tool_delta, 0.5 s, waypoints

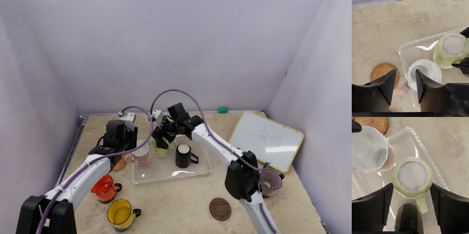R -64 715 534, -70 66 27, 35 -1 94, 71. L -195 677 496, 8 55 83, 99 3 -12, 37. Camera 837, 1 73 69, 100 -1 0

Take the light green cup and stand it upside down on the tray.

R490499504501498501459 L500500500
